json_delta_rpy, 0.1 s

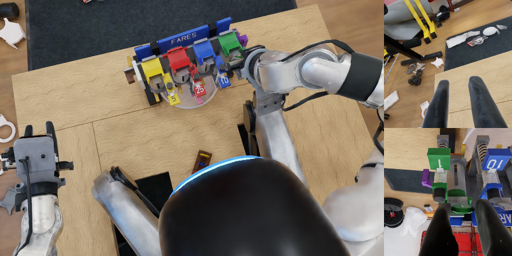R 327 -159 395, 55 -2 -83, 3 100 0, 23. L 329 244 425, 96 -10 -26, -20 -90 -39, 20. Camera 118 34 942, 21 -9 -97, -38 -92 0

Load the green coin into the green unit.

{"right": {"grip": 0.00}, "left": {"grip": 0.25}}
